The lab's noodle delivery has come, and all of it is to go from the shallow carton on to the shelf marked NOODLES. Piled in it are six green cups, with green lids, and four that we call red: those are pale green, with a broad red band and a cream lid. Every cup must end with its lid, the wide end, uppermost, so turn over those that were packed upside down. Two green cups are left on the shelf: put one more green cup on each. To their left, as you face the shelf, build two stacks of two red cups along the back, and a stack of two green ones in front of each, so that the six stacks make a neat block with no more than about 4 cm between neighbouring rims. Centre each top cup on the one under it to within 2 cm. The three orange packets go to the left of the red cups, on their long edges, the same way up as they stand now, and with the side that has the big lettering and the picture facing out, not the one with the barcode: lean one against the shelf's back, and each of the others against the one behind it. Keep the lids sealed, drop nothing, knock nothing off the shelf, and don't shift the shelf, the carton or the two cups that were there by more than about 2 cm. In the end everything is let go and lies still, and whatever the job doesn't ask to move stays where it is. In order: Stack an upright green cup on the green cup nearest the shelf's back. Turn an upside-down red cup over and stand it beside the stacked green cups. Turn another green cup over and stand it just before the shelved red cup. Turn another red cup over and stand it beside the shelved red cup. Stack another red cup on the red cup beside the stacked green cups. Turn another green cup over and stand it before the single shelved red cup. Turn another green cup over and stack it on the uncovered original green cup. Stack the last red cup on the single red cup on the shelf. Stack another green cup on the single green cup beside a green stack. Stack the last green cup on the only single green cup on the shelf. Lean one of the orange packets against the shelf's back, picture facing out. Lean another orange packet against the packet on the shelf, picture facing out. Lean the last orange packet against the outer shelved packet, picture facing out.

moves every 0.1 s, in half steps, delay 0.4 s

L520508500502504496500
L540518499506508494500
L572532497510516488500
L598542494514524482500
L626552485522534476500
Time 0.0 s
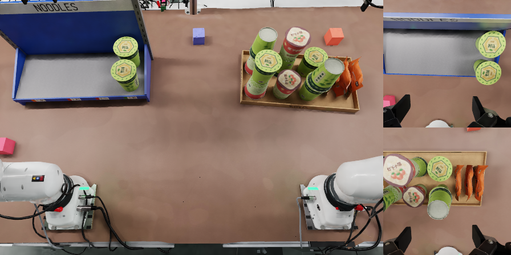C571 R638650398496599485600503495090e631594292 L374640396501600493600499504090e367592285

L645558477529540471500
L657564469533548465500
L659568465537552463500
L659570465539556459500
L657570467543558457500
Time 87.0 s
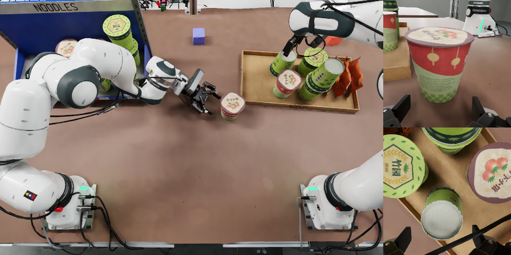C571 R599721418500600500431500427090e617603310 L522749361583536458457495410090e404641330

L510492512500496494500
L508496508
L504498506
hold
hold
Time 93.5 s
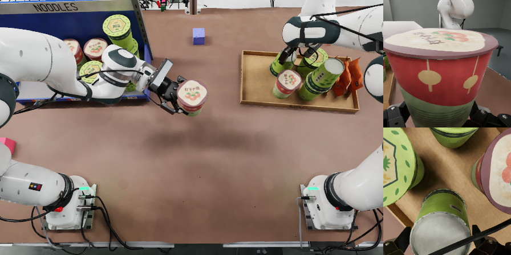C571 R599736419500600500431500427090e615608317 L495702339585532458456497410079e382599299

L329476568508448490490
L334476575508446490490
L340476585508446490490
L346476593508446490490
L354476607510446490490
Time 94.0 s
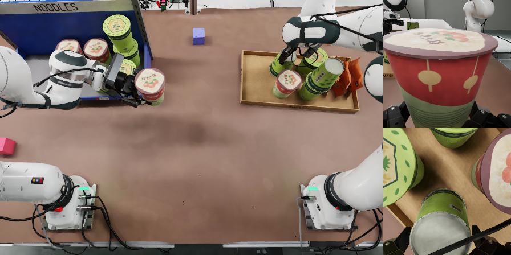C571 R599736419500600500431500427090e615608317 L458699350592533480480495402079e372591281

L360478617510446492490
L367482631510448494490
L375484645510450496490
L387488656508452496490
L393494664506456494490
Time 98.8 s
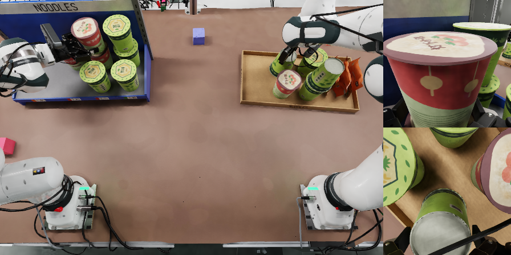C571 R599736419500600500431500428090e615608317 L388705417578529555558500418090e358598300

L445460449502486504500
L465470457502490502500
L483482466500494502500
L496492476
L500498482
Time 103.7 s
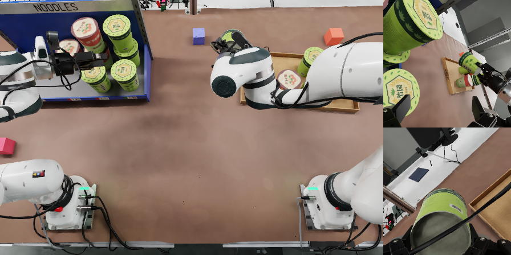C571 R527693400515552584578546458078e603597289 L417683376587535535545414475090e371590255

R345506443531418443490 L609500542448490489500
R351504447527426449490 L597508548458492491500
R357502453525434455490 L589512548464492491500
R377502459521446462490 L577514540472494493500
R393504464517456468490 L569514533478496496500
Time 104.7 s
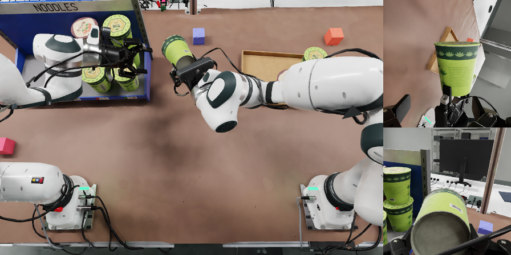C571 R479691384457525587588492546078e593602290 L456685376589542516533414540090e373590269

R488502486500488492490 L506494510
R490500486500490492490 L506494510
R490500486500490492490 L504494508
R494500490500492494490 L504496508
R498498494 L504498506
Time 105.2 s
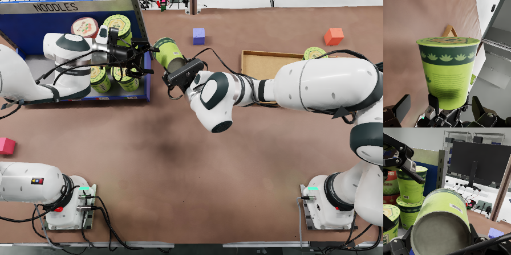C571 R472691382452524584584486552078e590605292 L461687378589542515533415541090e374590274

L502500504
R504498500
R504496500
R502496498
R502496498
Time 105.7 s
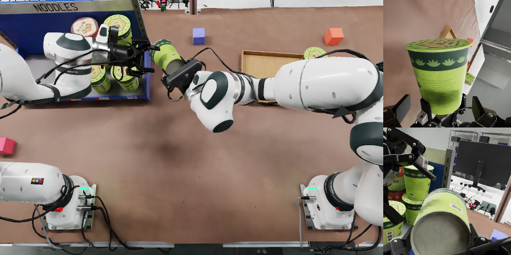C571 R471691380449526582581483556078e590605292 L461686378589542516532415541090e374590274

R502496498
R502496498
R504496498
R504496498
R504496498
R504498498
hold
R504500498
R504502498
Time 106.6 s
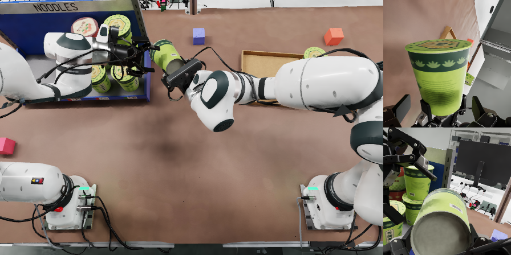C571 R471691381449526582581483556078e590605292 L461686379589542516532415542090e374590275

R504502498
R504502498 L516506502498502498500
L532512507494504496500
L546518509492506494500
L552522511492508494500
L546522513492506494500
L540520511492506494500
L534516507494504496500
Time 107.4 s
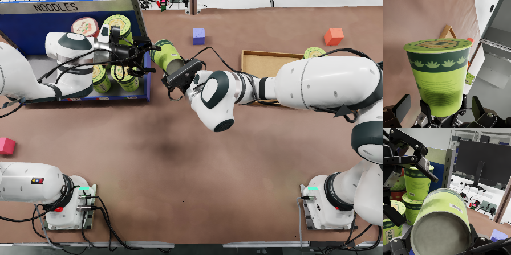C571 R471691380449526582581483556078e590604292 L463686379590542515532415541090e374591276

L532512503496504496500
L528510499496504496500
L526510499496504496500
L526510499496504496500
L526510499496504496500
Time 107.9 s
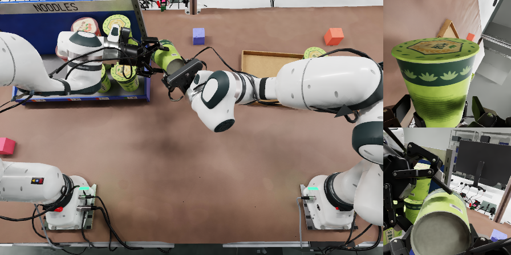C571 R471691380449526582581483556078e590604292 L470690381591539511531416544090e375592284

L524508496
L518506496
L514504496
L510502496
L508500496
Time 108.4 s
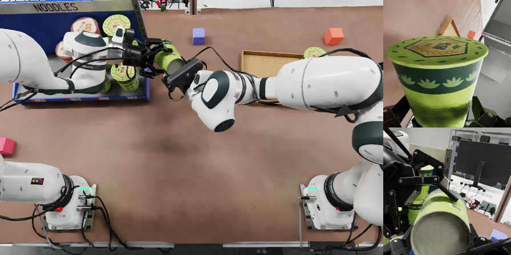C571 R471691380449526582581483556078e590604292 L473692380592539509531416545090e376593288

L508500496
L508500496
L506500498
L504500500
hold
hold
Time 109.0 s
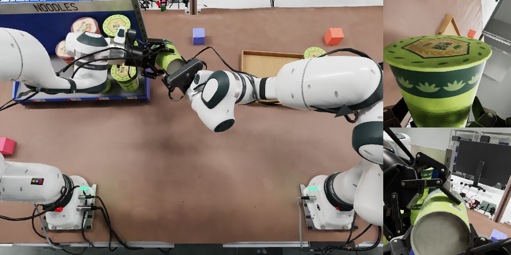C571 R471691380449526582581483556078e590604292 L474692380592538508530416546090e376594289

hold
hold
hold
hold
hold
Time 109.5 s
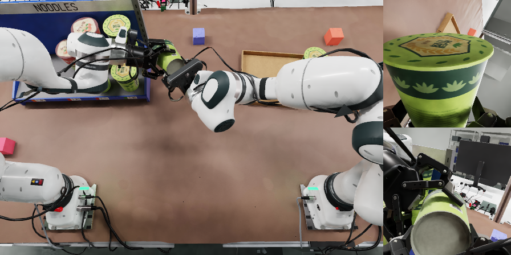C571 R471691380449526582581483556078e590604292 L475692380592538507530416546090e376594289

L500500498500500502460
L500500498500500502460
L500500498500500502460
L500500496500500502460
L500500496500500502460
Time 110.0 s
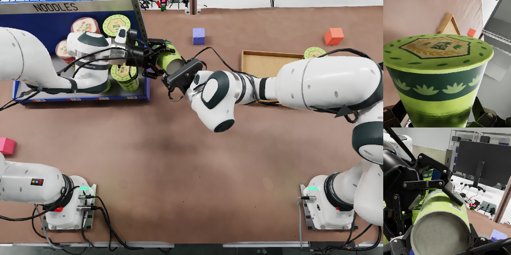C571 R471691380449526582581483556078e590604292 L475692380592537508530416546090e376594290

L500500496500500502460
R498502498500500500514
R498502498500500500512
R498502498500500500512
R498502498500500500509
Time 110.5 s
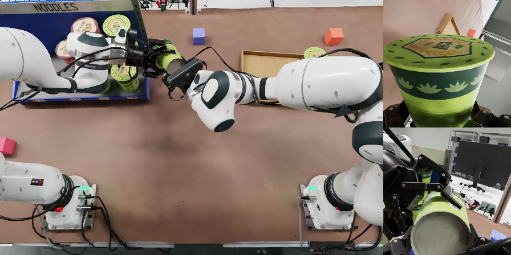C571 R471691381449526582581483556078e590604292 L475692381592537508530416546081e376594290

R512496484 L488502514
R527490469 L475506529
R547484455500504500500 L463494531502502500490
R565478445500506500500 L453482531506504502490
R591478466500516498500 L452456505516508502490
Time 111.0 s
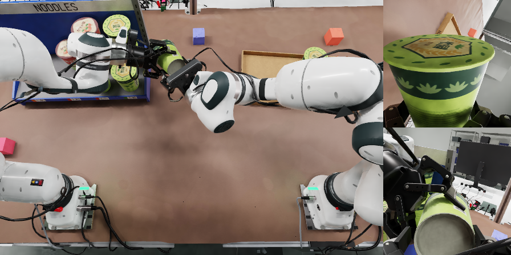C571 R471691380449526582581483556090e591604291 L475692380592538508531416546081e376594290

R610478488500524494500 L452434477524510504490
R640482523498536488500 L445418451534512507490
R659486545498546484500 L433412431540514509490
R679486562494556478500 L400420422548516513490
R689488566491564474500 L370432423556518515490
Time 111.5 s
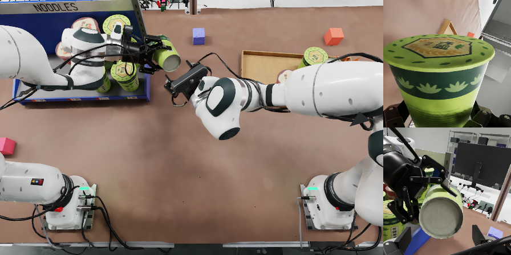C571 R477688374451525583583484554090e595600287 L470690384592538510531415542081e375594288

R695490560483566472500 L335450433568520517490
R695492554477568470500 L313462438578522520490
R691494544467566471500 L303476444586524522490
R689496538461564473500 L303484448588526522490
R681496532452560479500 L307492452590526522490
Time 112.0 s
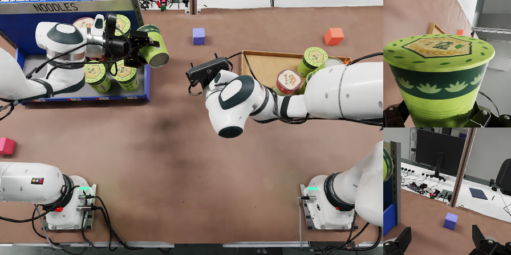C571 R504685383483531594594478524090e604596283 L459675378591540514538408513081e373590268

R675496530448556485500 L311496458592528522490
R673498528442552493500 L313500462592528522490
R674498524438548499500 L317502466590528520490
R678500518434542509500 L319510470586526520490
R680498514432536517500 L320516474582526518490
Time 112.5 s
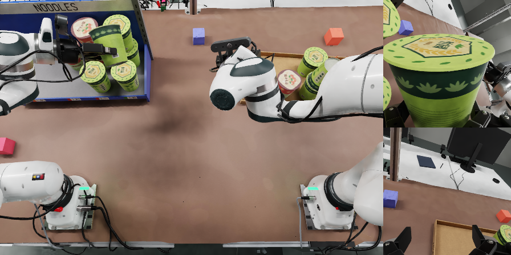C571 R540684391530550582593464488090e610594282 L423669373588541525548423458081e370591248

R680498508433528527500 L322532480576524518490
R680496502437524535500 L324546490570524515490
R678496494445516543500 L340566505554520513490
R674496486451512549500 L354582515540520511490
R661496471461506549500 L382602522522516508490
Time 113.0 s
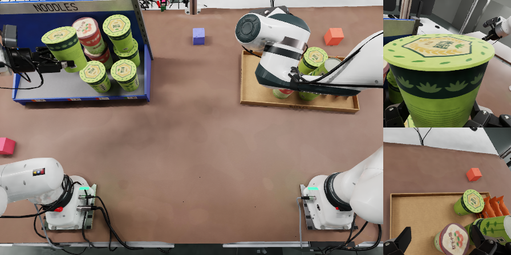C571 R574685395548577543588459475090e618593283 L388669369587535535546468417081e367592245

R649498457469502549500 L405614526508514504490
R621500436479498546500 L437632529500512502490
R598500422485496542500e560498419 L461642533498510500490
R568508421491494536500e550500419 L479650538498508496490
R552514427495494530500 L493652546500504494490
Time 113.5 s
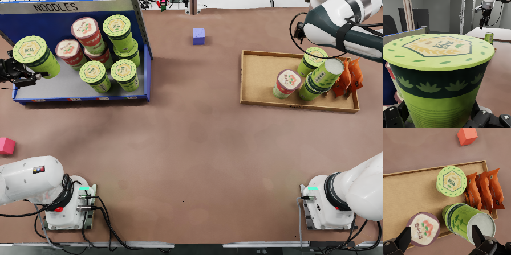C571 R609684396527596509593476474090e630591280 L361680370587530540542501409081e358590262

R527528447500494522500 L501640546500504494490
R511540464502494516500 L505628544500504494490
R498532482502496512500 L505606538
R494520490502496508500 L503588534
R494506498502496508500 L503570526
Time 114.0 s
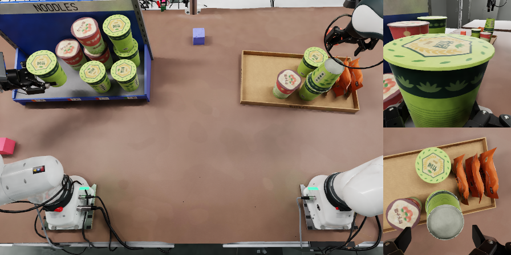C571 R629686385507600500597494475090e639591271 L355706376587532537538501408081e350595289

R496498500502496506500 L504556522
R498496502502496506500 L504546516
R498496502502496506500 L504540514
R500496502502498506500 L504534512
R500496500 L504530510
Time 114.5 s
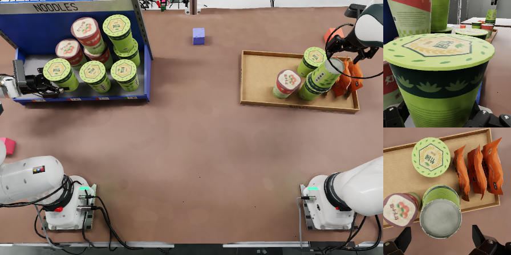C571 R630691382503600499597497475090e641591268 L357725381588532534536500407081e345605308

L502522508e482516512
R498496498 L500514506e482512506
R496498498 L496508504502496496490
R496498498 L494504502502496496490
L492504500502496496490
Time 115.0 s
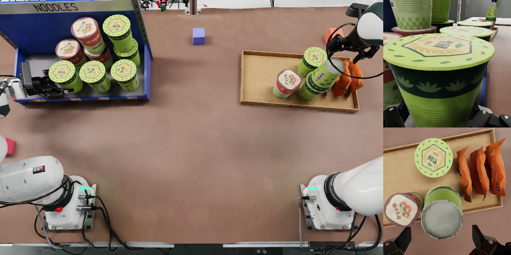C571 R630691382500600500597500476090e641591268 L358732383589532534536500407081e344609313

L494504500
L496504500
hold
hold
hold
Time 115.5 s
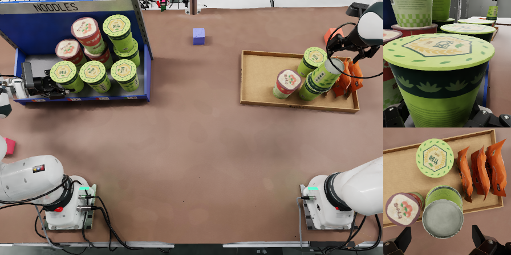C571 R629690382500600500597500477090e641591267 L358733384588532534536500407081e343610313

hold
hold
hold
hold
R500518500 L500502500500500500514
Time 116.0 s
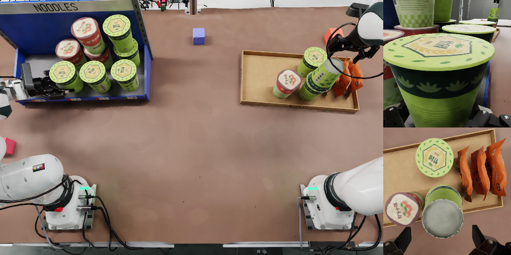C571 R629691382500600500597500477090e641591267 L358733384588530536537501407081e342610313

R500536502 L500502500500500500509
R500552504 L500502500500500500509
R502562508 L500502500500500500506
R506562510 L492498494498498500500
R508562514 L484494488498494500500
R510558518 L468492479498490500500
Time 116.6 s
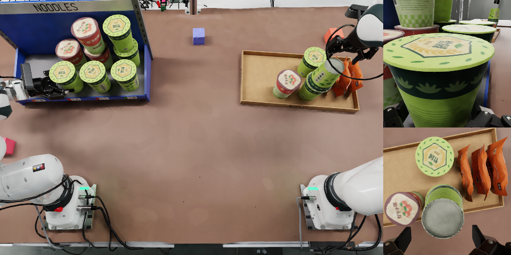C571 R629692381500600500597501477090e641591267 L358733384588530536537501407087e342611313

R510554518 L455490473496486500500
R510542520 L447482471498484500500
R510530518 L451474471500484500500e485474456
R510520518 L461468475502486500500e489470454
R510516518 L474464477502488500500
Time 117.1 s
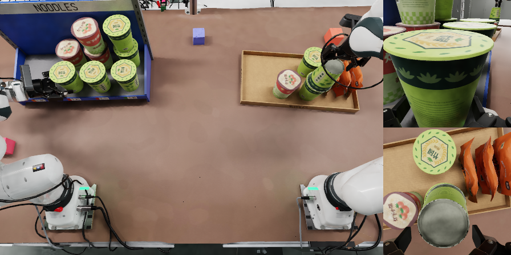C571 R628701380499600501597502476090e641591268 L355734383588530537539500408090e341611313

R510516518 L484462480502492500500
R510516518 L492462480502494502500
R510514518 L494464482
R506510514 L494466480500494502500
R502504512 L492468478500494502500
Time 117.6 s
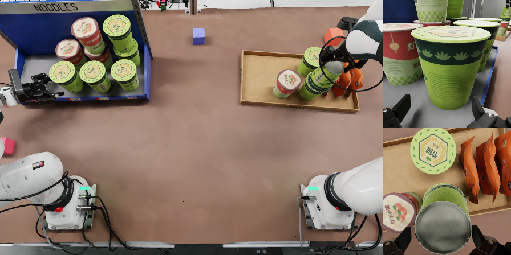C571 R628703380499600501597501476090e640591270 L345734381584531545547500412090e338610311

R498498508 L490470478500494502500
R496496504 L492472478
R496494500 L498476480
R498496496 L502478482
R500496494 L506480482
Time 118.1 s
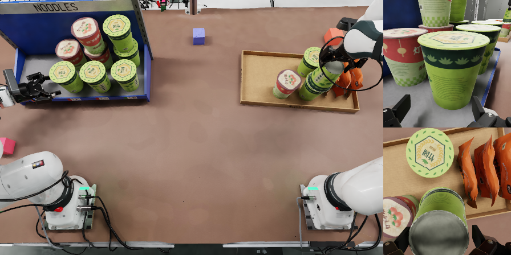C571 R630706382500600500597500476090e638591273 L343731381583530548550502413090e337609308

R500498494 L506480482
R500498494 L506480482
R498498494 L504482484
R498498494 L502486486
R498498494 L500492490
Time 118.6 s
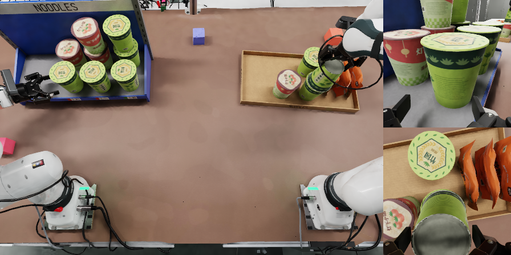C571 R630706383500600501597500477090e638591274 L342730380582530549551502414090e337608307

R498496496 L500498494
R498496496 L500504496
R498496496 L500508498
R498496496 L498508498
R498496498 L498506500
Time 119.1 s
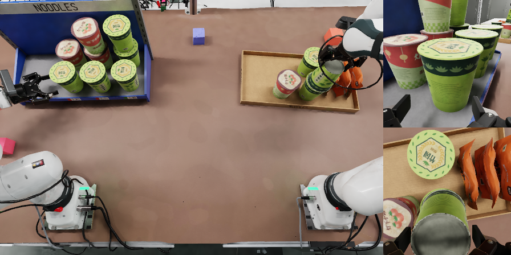C571 R630706383500600500597500477090e638591274 L342727378581530550552503415090e339605304

R498496498 L498506502
R498496498 L498504504
L496504504
L496504504
L496504504
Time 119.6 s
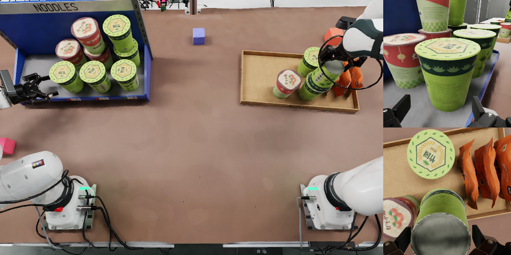C571 R630706383500600500597500477090e638591274 L343727378581531549551502414090e339605304

L498504504
R500504498 L498504502
R500504498
R500504498
hold
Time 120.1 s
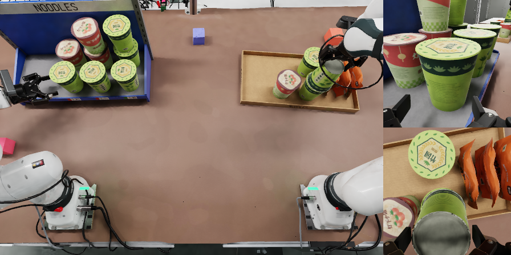C571 R629705383500600500597500477090e638591274 L342727378581531549551502414090e339605304

L502496500
L502496500
L502496500
L502496500
hold
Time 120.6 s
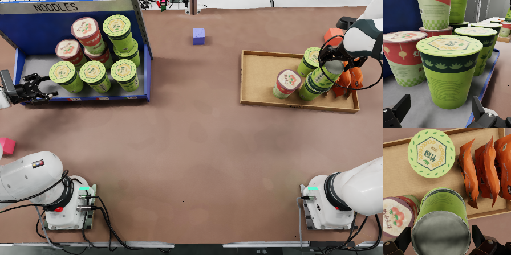C571 R629705382500600500597500477090e638591274 L342728378581531549551502414090e338606304

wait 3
R500500502502500498460
R500500502502500498460
R500500500500500498460
R502500500500500498460
R502484500500500498460 L504482500
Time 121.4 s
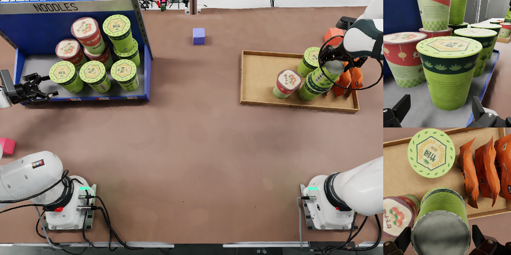C571 R629705382500600500597500477090e638591274 L342728378581531549551502414090e338606304

R502470500500500498460 L506464500
R498446498 L512438498
R496426498 L516416496
R480422496502494494490 L528390493
R464428493504488488490 L542374487
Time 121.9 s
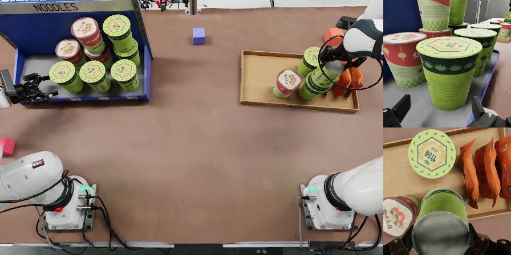C571 R629705383500600500597500477078e638591273 L342728378582531549551502414090e338606304

R432448489508476478490 L564368481
R404468484511468470490 L580370478
R370482477515454460490 L597386474
R351490473519444452490 L607404472498494504500
R339492473525434447490 L621428470486494500500
